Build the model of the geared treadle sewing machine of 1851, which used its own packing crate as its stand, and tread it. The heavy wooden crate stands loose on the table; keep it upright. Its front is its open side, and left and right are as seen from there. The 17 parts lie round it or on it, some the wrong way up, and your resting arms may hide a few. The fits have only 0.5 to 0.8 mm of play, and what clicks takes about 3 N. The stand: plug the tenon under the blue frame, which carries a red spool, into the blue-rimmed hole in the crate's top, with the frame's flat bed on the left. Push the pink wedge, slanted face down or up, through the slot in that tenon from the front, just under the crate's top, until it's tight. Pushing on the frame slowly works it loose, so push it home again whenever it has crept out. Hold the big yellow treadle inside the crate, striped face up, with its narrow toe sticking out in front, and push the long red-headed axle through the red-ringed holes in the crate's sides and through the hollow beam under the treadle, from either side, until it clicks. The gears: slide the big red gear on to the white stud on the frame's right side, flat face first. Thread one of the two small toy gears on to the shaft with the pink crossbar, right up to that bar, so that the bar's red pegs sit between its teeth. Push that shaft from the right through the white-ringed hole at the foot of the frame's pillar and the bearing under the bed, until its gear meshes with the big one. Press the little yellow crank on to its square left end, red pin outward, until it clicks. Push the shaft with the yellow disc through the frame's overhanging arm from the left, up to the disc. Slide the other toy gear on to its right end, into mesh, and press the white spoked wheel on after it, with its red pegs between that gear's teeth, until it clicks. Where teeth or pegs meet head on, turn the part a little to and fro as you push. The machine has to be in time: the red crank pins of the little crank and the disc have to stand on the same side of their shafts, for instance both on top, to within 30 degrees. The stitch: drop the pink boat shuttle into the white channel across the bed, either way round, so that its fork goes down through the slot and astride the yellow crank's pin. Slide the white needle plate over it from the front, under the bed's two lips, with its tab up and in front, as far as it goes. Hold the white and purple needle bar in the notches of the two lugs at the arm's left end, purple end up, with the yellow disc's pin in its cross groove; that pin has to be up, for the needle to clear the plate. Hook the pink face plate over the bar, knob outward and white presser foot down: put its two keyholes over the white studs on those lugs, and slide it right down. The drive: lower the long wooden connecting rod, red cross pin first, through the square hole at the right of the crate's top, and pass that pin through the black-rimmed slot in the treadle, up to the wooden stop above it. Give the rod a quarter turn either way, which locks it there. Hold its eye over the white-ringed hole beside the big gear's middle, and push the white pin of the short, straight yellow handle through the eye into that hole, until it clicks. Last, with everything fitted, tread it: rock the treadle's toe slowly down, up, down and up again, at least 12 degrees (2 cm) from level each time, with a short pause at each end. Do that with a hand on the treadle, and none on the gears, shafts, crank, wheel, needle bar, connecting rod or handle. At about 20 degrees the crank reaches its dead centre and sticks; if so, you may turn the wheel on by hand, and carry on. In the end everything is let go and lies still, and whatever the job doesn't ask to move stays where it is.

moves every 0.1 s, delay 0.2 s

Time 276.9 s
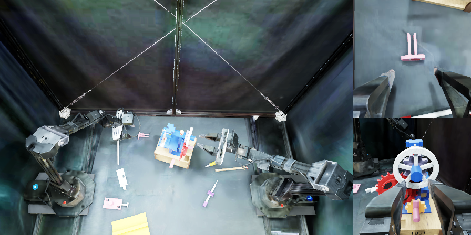C563 R530746350404500528528500596031 L454800379561579498497500400059

L515507507
L511502508502500498500
L508502507
L506502504
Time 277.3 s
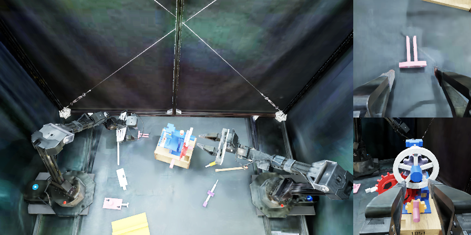C563 R530746350404500528528500596031 L458805379561579498498499400059

L506502503
L505503501501500500500
L505504500
L504505500
